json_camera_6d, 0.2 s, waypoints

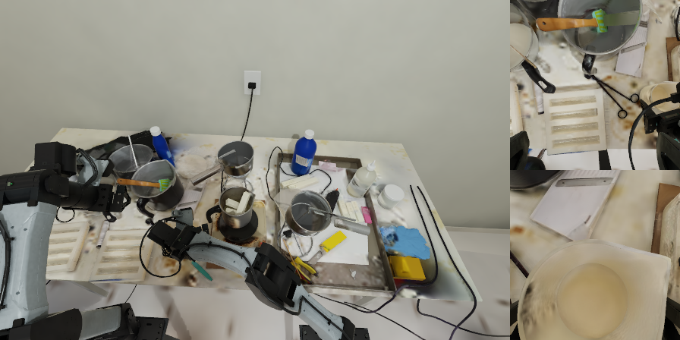R -233 228 846, -14 4 99, 97 -18 15, 96. L -404 82 652, 1 20 98, 100 4 -2, 98. Camera 869, 2 -64 -77
{"right": {"position": [-0.233, 0.228, 0.846], "rotation": [-0.181, -0.984, 0.010, 0.973, -0.177, 0.148], "gripper": 0.096}, "left": {"position": [-0.404, 0.082, 0.652], "rotation": [0.045, -0.978, 0.204, 0.999, 0.043, -0.016], "gripper": 0.098}}

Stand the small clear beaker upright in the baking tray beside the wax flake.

{"right": {"position": [-0.236, 0.224, 0.849], "rotation": [-0.180, -0.984, -0.006, 0.970, -0.178, 0.165], "gripper": 0.097}, "left": {"position": [-0.404, 0.082, 0.651], "rotation": [0.045, -0.978, 0.204, 0.999, 0.043, -0.016], "gripper": 0.098}}
